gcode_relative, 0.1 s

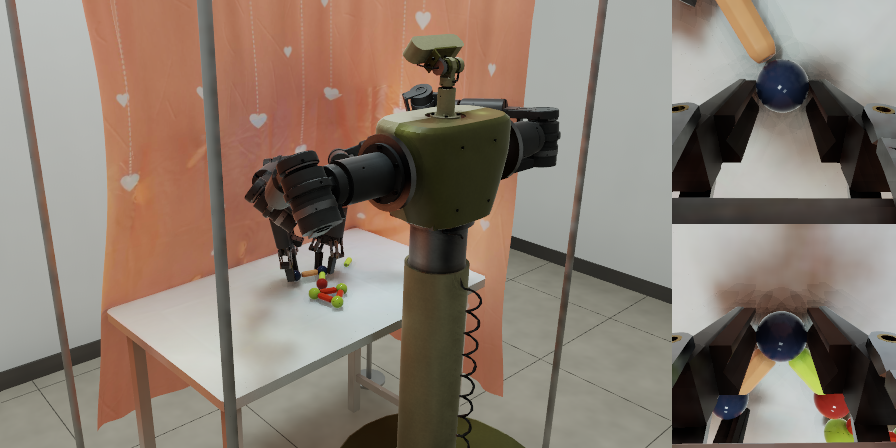R 482 -41 31, 0 16 -99, -96 -29 -5, 33. L 512 59 30, -4 -18 -98, -65 75 -11, 33. Camera -988 1149 863, 72 -60 -34, -64 -77 0

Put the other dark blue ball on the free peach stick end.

T1 G91 G1 X0.0 Y0.0 Z0.0 A0.0 B0.0 C0.0 S25.3
T2 G91 G1 X0.4 Y0.4 Z-0.4 A0.0 B0.0 C0.0 S22.4
